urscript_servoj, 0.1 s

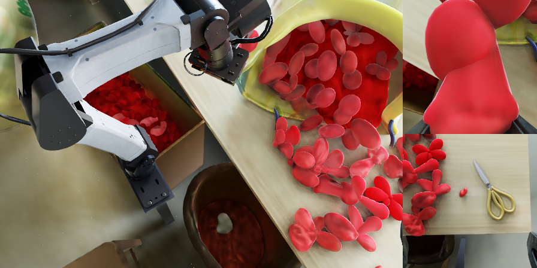R joints -12 76 98 -84 -6 -11, 273 -270 313, 47 1 -88, 1 -100 0, 98. L joints 1 71 70 -70 -10 -27, 255 264 204, 31 18 -93, 50 -87 0, 49. Camera 6 -60 753, 22 36 -91, 86 -51 0
servoj([-0.2082, 1.3310, 1.7038, -1.4638, -0.1053, -0.1982]) # right
rq_move(0) # right
servoj([0.0221, 1.2320, 1.2185, -1.2285, -0.1726, -0.4709]) # left
rq_move(127) # left

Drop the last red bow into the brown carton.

servoj([0.3790, 1.2379, 1.2966, -1.2773, -0.0764, -0.1978]) # left
rq_move(142) # left
